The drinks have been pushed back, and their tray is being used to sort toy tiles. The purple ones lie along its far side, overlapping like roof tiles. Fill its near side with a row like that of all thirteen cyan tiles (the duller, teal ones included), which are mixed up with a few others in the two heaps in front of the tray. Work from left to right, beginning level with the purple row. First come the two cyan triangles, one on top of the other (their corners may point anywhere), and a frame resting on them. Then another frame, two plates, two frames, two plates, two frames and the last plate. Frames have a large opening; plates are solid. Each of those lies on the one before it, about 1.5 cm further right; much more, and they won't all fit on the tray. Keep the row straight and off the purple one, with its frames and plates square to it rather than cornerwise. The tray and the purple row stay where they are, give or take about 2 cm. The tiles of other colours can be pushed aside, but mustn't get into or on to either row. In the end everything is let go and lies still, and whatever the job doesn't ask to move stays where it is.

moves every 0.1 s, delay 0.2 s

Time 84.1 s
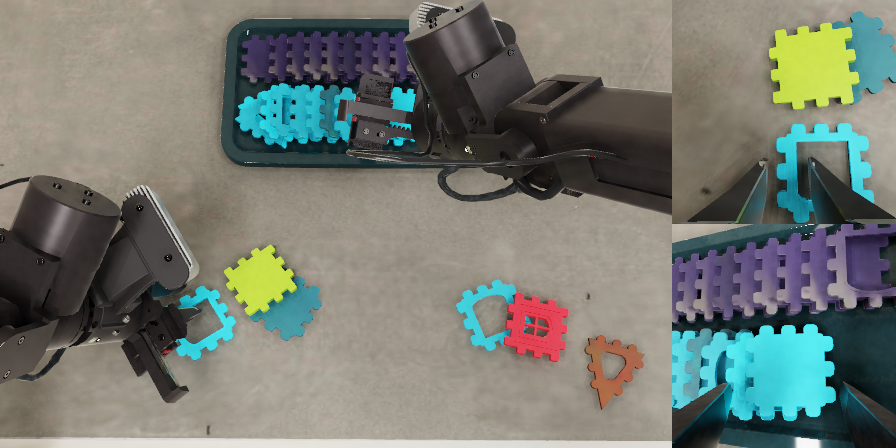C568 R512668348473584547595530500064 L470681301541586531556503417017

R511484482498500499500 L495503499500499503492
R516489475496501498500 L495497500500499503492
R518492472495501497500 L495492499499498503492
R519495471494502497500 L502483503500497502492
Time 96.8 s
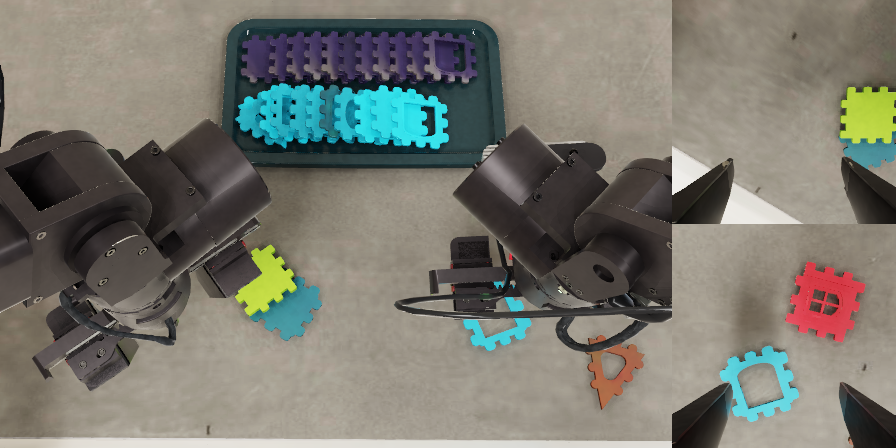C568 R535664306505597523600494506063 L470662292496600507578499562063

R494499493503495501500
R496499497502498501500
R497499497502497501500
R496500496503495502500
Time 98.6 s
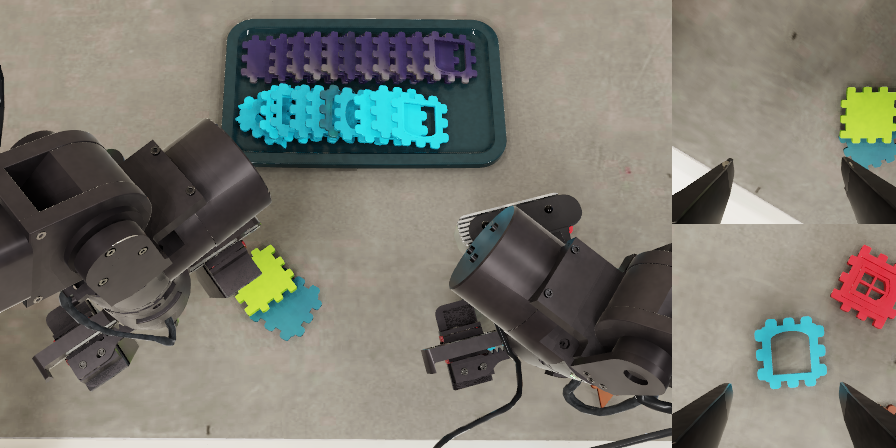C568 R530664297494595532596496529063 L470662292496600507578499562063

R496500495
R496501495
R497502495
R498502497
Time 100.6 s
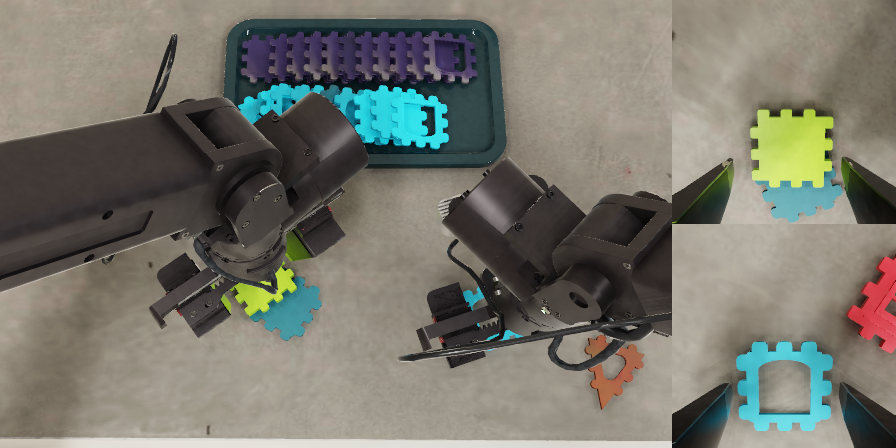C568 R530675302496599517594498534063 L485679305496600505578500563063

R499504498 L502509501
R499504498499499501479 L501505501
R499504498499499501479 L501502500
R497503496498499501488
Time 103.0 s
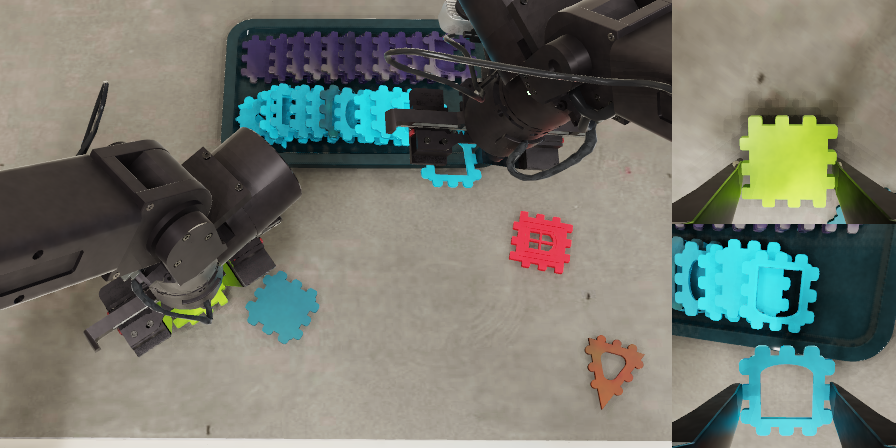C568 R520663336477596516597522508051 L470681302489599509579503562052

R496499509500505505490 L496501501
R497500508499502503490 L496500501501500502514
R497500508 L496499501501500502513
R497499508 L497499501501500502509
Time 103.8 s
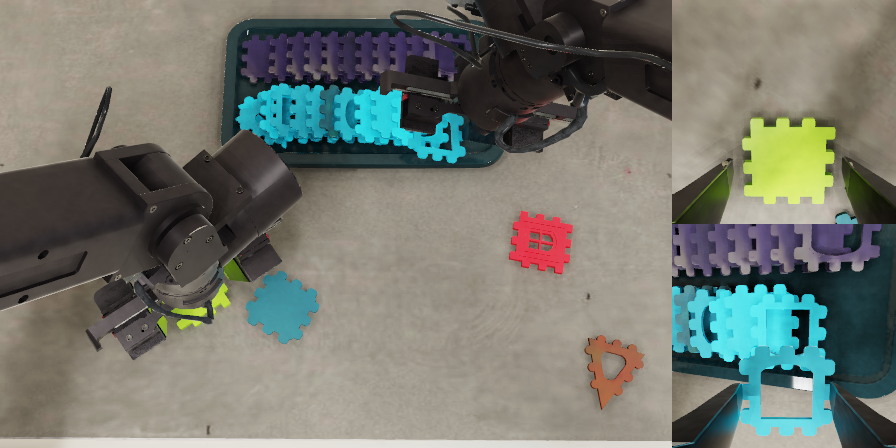C568 R519663343471594517596529500051 L470681302488599510579503562063

L500483501
L508481498502498502500
L515480495503496504500
L523486492506493507500
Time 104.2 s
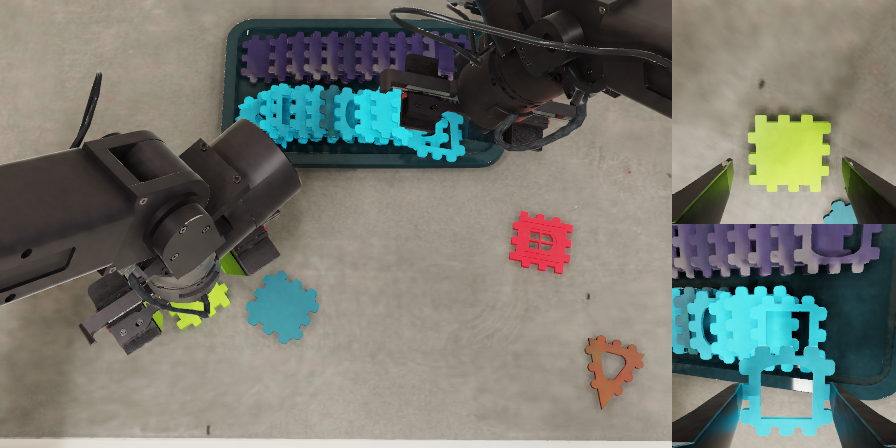C568 R519663343471594517596529500051 L470677302488599511578503562063

L526492491508490509500
L528498491509489510500
L527499492509488510500
L523501493509488510500
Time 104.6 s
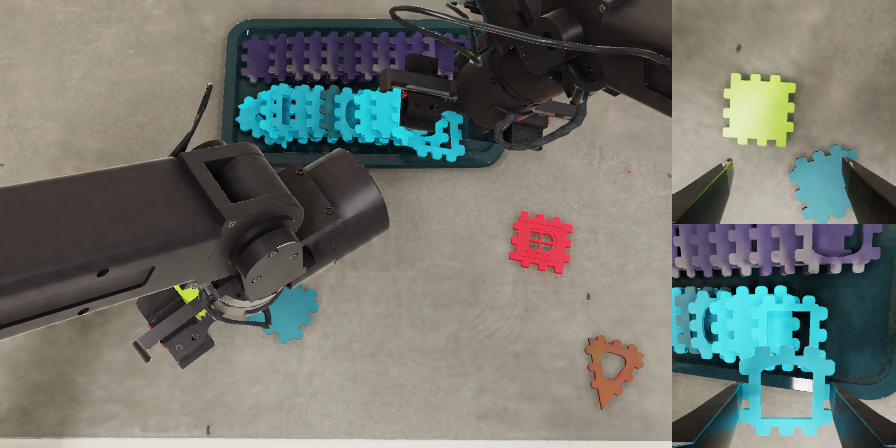C568 R519663343471594517596529500051 L482672300477595519573505568063

L520501493510488510500
L509500496507492507500
L506500496506492507500
L508499497507491508500
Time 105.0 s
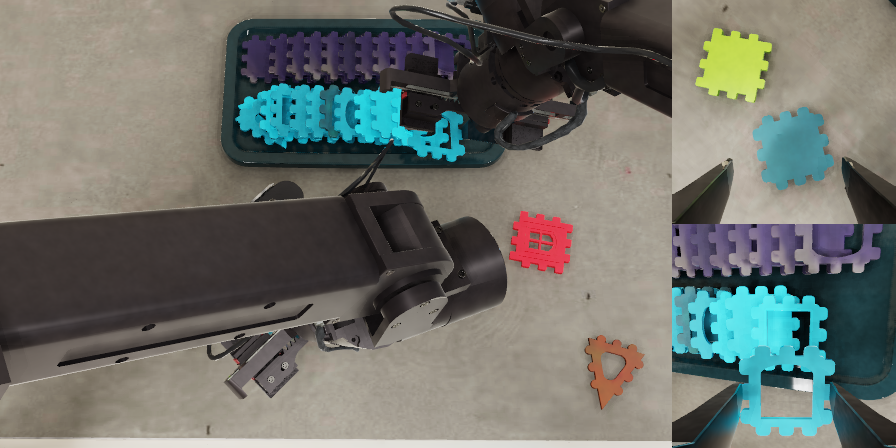C568 R519663343471594517596529500051 L490673298464590525565504576063

L505500497506493507500
L502500496506493507500
L503500497507491509500
L501500498505494507500
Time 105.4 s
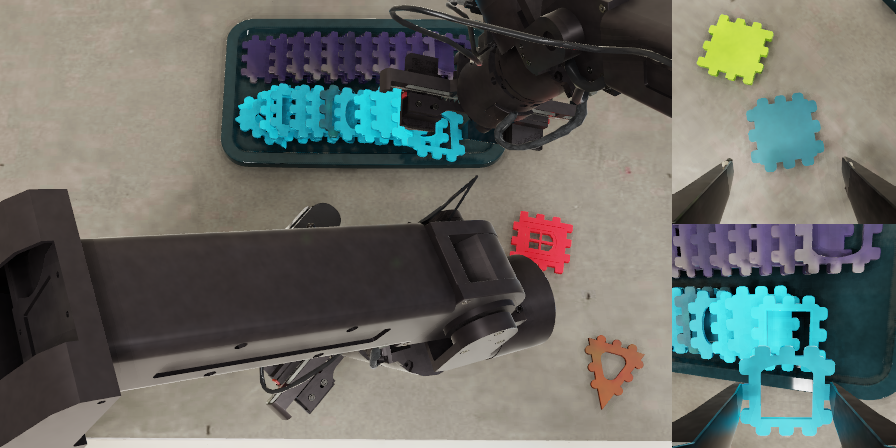C568 R519663343471594517596529500051 L493673298456586528558503581063

L499499497504495506500
L501498498504495506500
L503501497503497505500
L502501496501499504500
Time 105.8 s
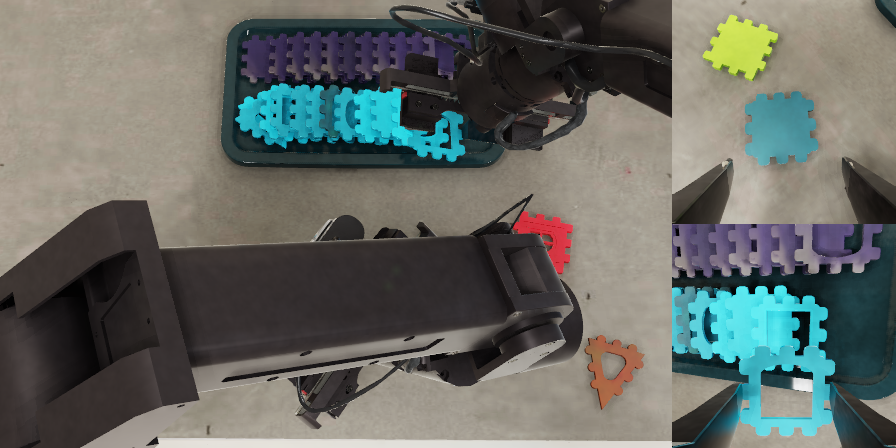C568 R519663343471594517596529500051 L495674298448580530551501586063

L502500497
L503500496
L501500497
L498500497
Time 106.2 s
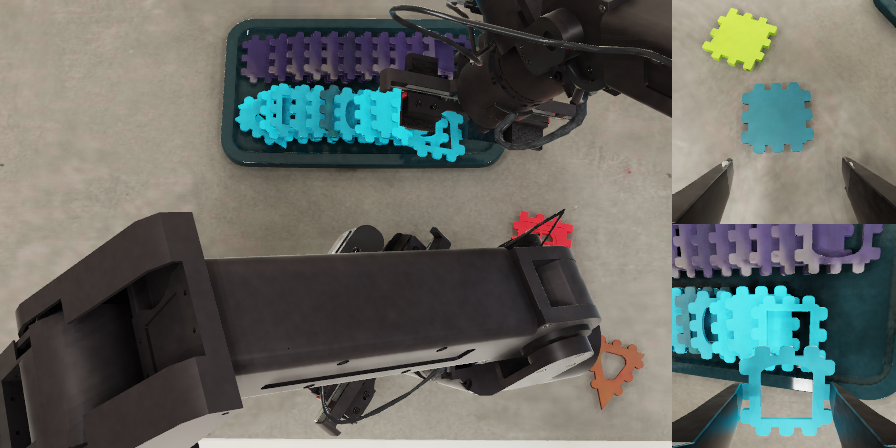C568 R519663343471594517596529500051 L498674298447579531550500587063

L496500498
L496499498
L496500498
L496500498
L497500498
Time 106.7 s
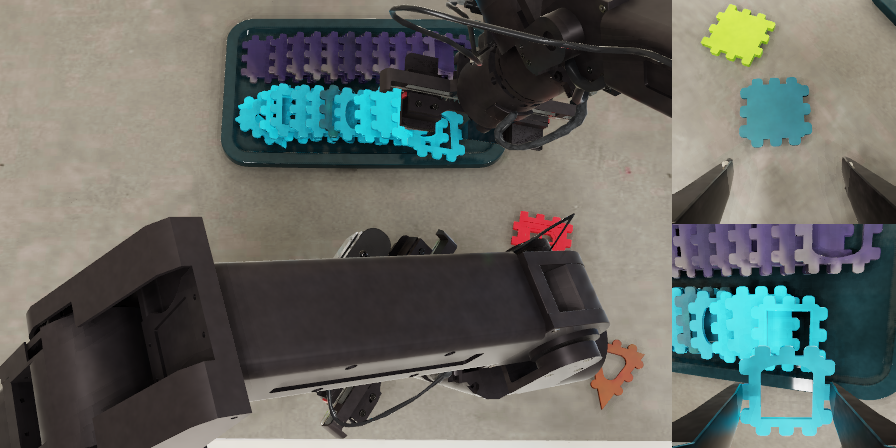C568 R519663343471594517596529500051 L498674297446578531550500587063

L498500499
hold
hold
hold
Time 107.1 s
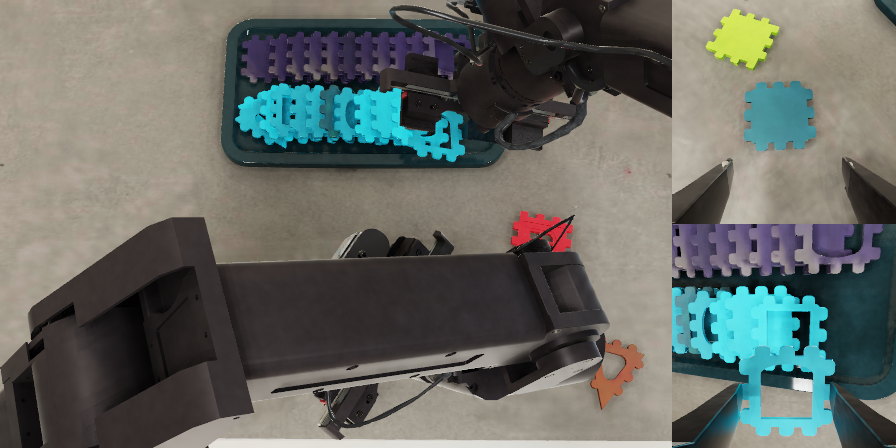C568 R519663343471594517596529500051 L497674297445578530550501587063

hold
R501501510501501499490
R503502520
R504509522
R504516518501500499490
R502516509
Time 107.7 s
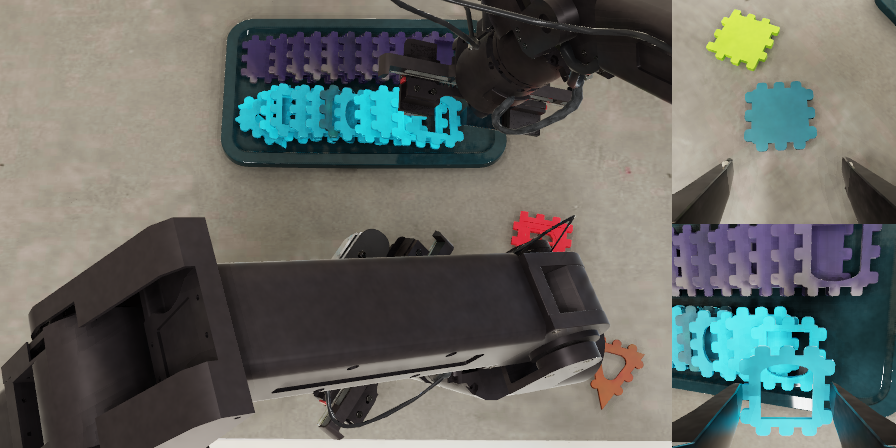C568 R519664348472594518596529500051 L497674297445578530550502587063

R500511505
R500507502
R501506501
R501503500
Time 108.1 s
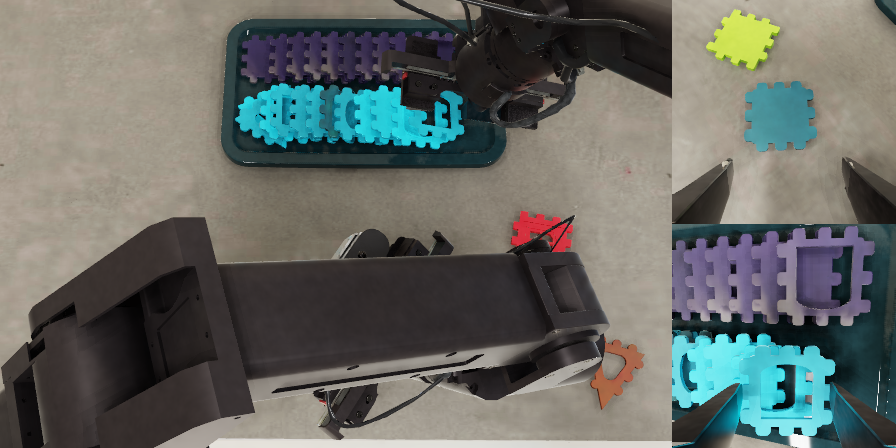C568 R519669351472594518596528500051 L497674297445578530550502587063

hold
R500502500501500500515
R500501500501500500515
R500500500500500500511 L494497503501499500500
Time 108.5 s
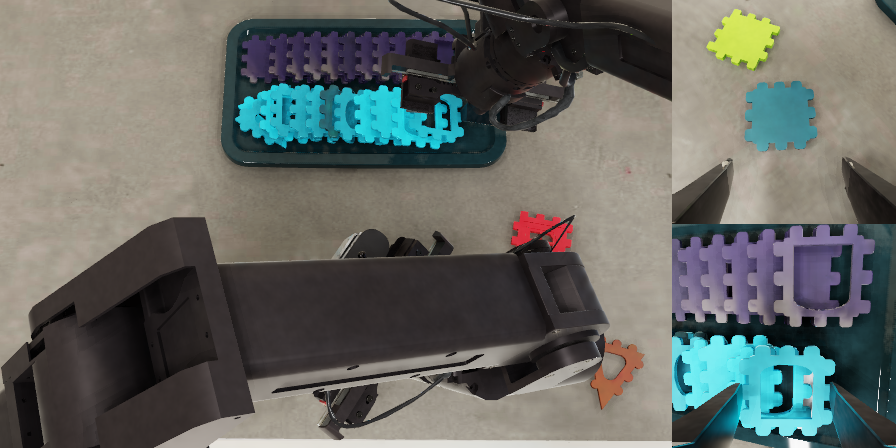C568 R520669351472594518596528500053 L497674297445578530550502587063

L487494506
R500496500 L483498510503499499500
R500493500 L482505514504499499500
R500488500 L487513512504500499500
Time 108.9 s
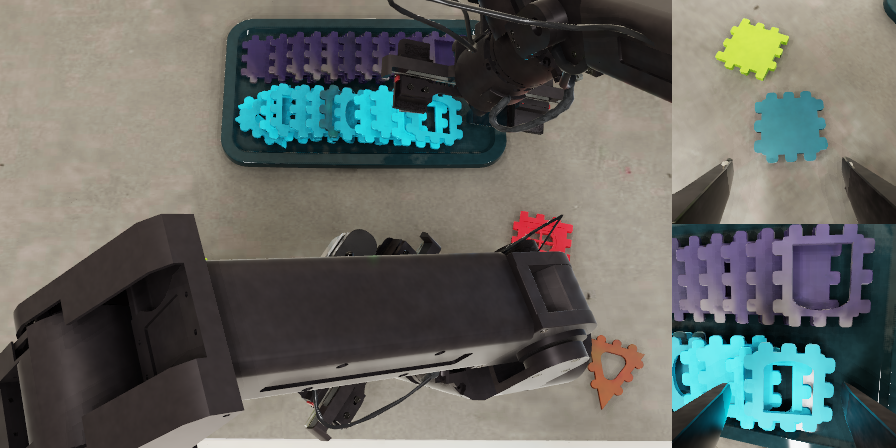C568 R520669351472594518596528500065 L492674298443577530548502587063

R500483500 L493516510504500498500
R510482494 L499515508503500498500
R519484488500500499500 L503513505502501498500
R527488484500500497500 L502510504
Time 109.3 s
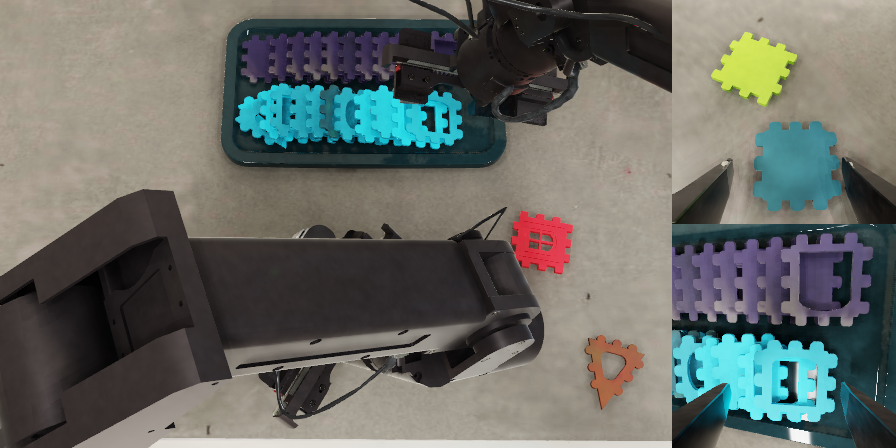C568 R520665351472594519596528500065 L487679300443576530547500588063

R528492482500500496500 L502507504
R529493481499500496500 L503506503
R530493482499500496500 L504505502
R530494482500500496500 L504505501
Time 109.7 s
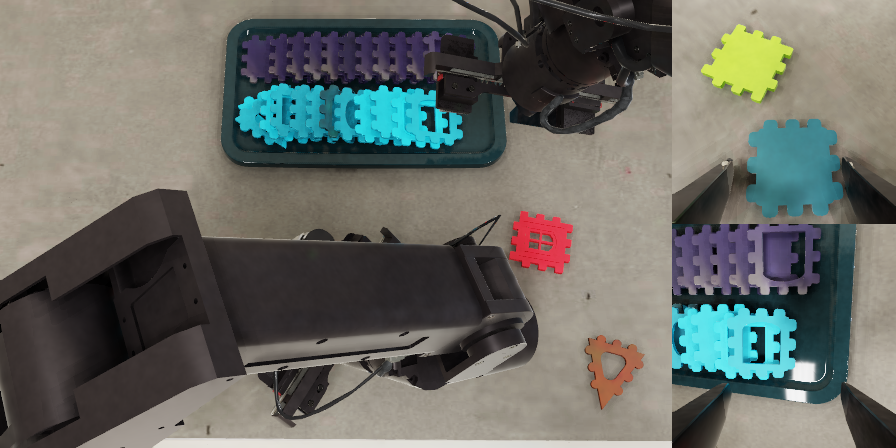C568 R530660345475595519597525500065 L487681301443575532549500587063

R529494482500500495500 L504505502
R529495482500500495500 L504505502501499498479
R530495482500499496500 L504505502501499498479
R531495481500499496500 L504505501501499497488
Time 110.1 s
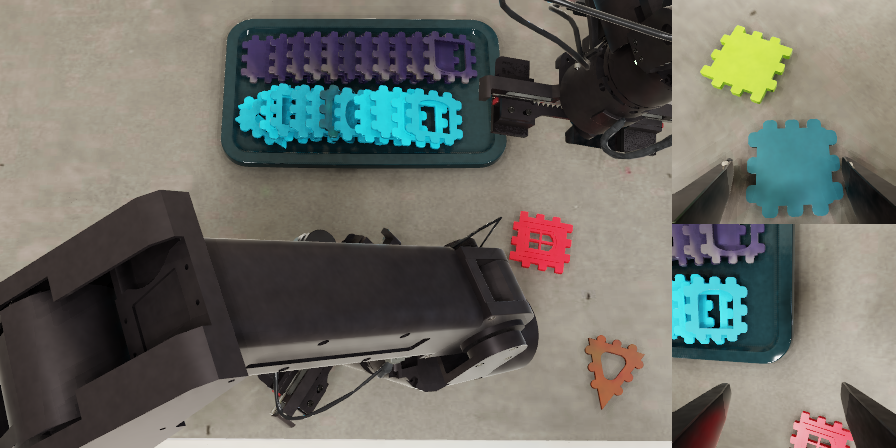C568 R541658338480596519598521500065 L487681301442575532549500587055

R530495481500499496500 L505505500500499496492
R529495481499500496500 L505499500500499497492
R529496481499500495500 L505493500500499497492
R529496481499499495500 L508483504500502498460
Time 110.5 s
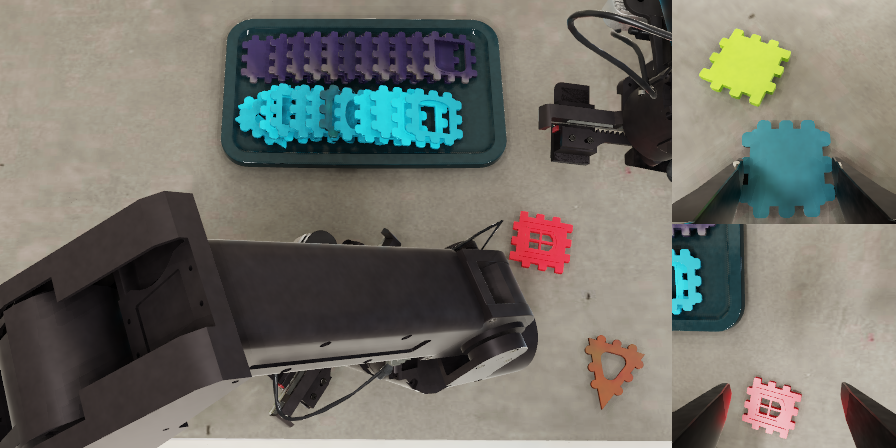C568 R553656332484597519599516500065 L487681301442575533549500587051

R529496481500499496500 L510475509499505500490
R529496481500499496500 L513472516498511504490
R529496481499499496500 L514475520498515506490
R529497480499499496500 L515481523499517508490
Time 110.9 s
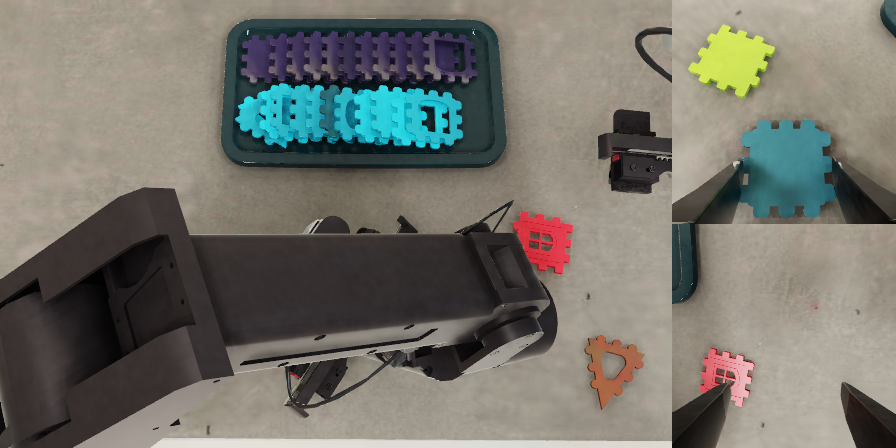C568 R564654326489597520599511500065 L493676304447577534553499585051

R529497480499499496500 L517485524499518509490
R529497480500499496500 L518487525498518508490
R528498480500499496500 L518488525498518508490
R525499482499499496500 L519489526499518508490
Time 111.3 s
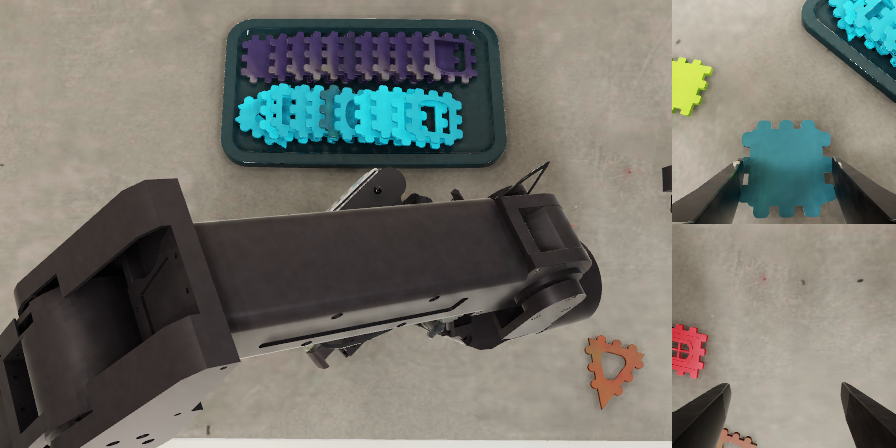C568 R575653319494598520600507499065 L501672312450576542568505573051

R523499484499499496500 L519490526499518508490
R519499486500499497500 L520491527499517508490
R516499488500499497500 L521492527499517507490
R512500490499499497500 L520493526499518507490
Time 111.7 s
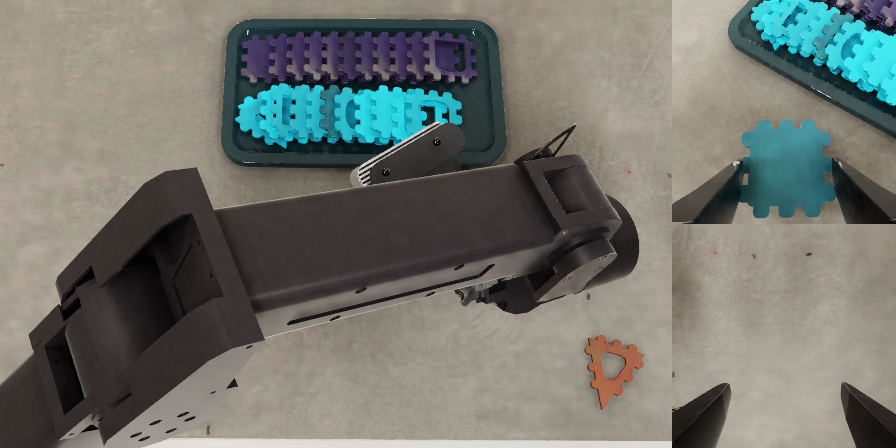C568 R585653314499598519600501499065 L509670321454574549581512557051

R510500492499499496500 L521494526499518507490
R507500493500499497500 L519494524500517507490
R506500494 L516495521500517507490
R504500496 L509495514501511505490
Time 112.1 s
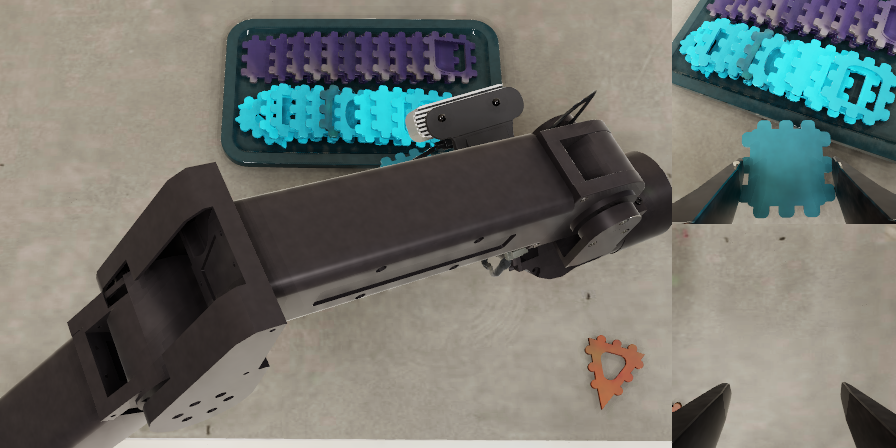C568 R588653311502598519600497500065 L517670329460574554589518541051

R503500497 L508495512501511505490
R504500496 L508495512500514506490
R504500495 L509495514500516506490
R503500495 L508494513500517506490
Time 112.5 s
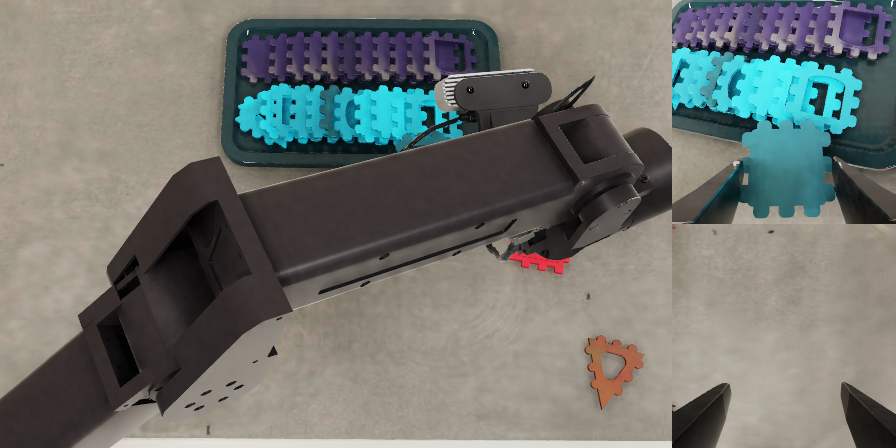C568 R591654310504598519600496500065 L521671334466574558594525523051

R501500497 L507492511501514504490
L507492510501511503490
R497499499 L506493509501506501490
R497500499 L506494508
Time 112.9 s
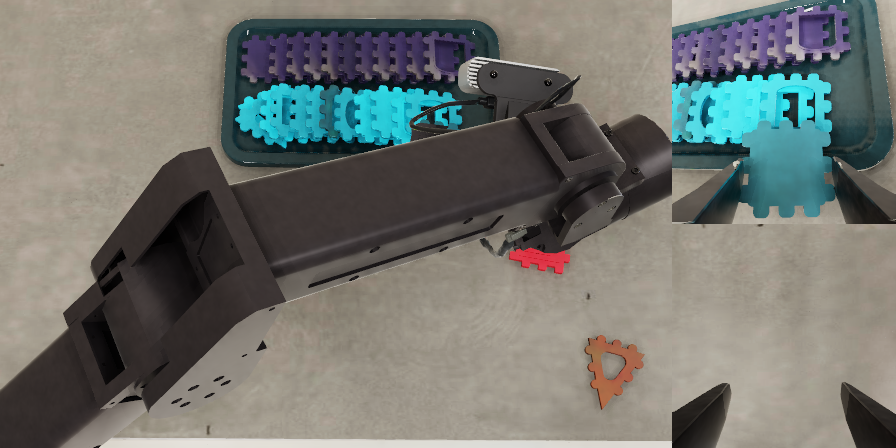C568 R593654309504598519600495501065 L523671337471573561595531507051

R497500499 L507495507
L505498506
L502498504
L500496503
